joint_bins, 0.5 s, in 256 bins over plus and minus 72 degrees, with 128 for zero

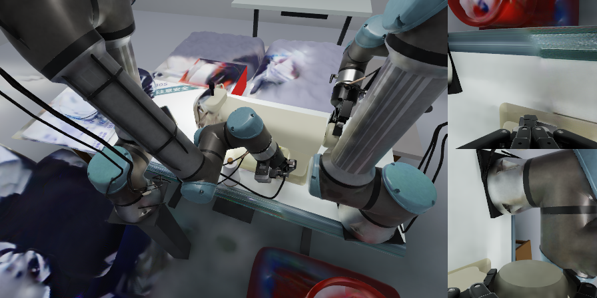R joints 77 -89 122 -64 -87 -89, 190 -261 165, -82 26 -52, -50 14 85, 80. L joints -8 -80 141 -178 -80 277, 116 -122 58, 12 -46 -88, 24 88 -42, 0. Camera -269 11 664, 62 10 -78, 10 -99 -5

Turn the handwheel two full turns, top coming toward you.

129 84 146 101 127 130 205 128 128 128 128 128 128 1
